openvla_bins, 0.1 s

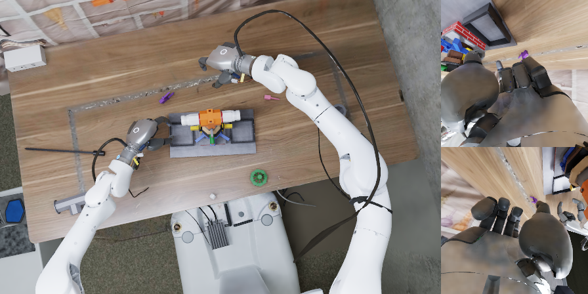R -28 -228 1202, -20 23 95, 50 86 -11, 48, tips -55 -130 241, -52 -191 240, -11 -127 172, 11 -127 167, 23 -134 139. L -177 -55 1311, 46 0 89, -21 -97 11, 31, tips -72 144 220, -73 187 221, -32 148 127, -13 151 125, 2 166 111. Camera 1384, 0 -16 -99

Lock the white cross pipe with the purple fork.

128 128 128 128 129 128 133 128 128 128 128 128 128 128 128 128 128 128 128 128 128 128 125 121 131 128 128 121 89 128 128 128 128 128 128 128 128 128 128 128 128 128 128 128
